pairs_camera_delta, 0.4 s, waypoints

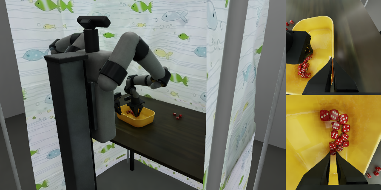R -38 129 1390, 8 91 41, 79 -31 53, 15. L -140 111 1333, 56 82 -13, -71 40 -58, 3. Camera 616, 0 -94 -34

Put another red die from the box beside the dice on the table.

R: position x=-2 y=-5 z=-3 rotation rx=+0.1 ry=-0.1 rz=+0.0 grip=-15 | L: position x=-1 y=+1 z=-2 rotation rx=-0.3 ry=+0.1 rz=+0.3 grip=-3
